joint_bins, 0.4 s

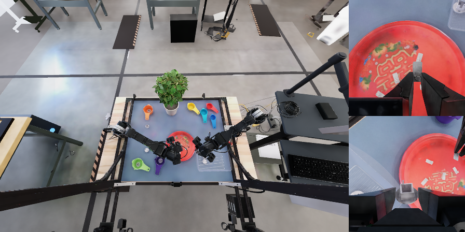R joints 31 85 58 -37 7 164, -163 -146 131, -13 44 -89, 73 65 22, 32. L joints -26 119 91 -36 -29 -32, -137 -16 118, 27 -58 -77, -95 -28 -13, 8. Camera -301 19 1035, 43 0 -90, 0 -100 0

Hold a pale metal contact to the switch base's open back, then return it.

141 133 137 103 132 112 0 138 125 117 128 159 158 0
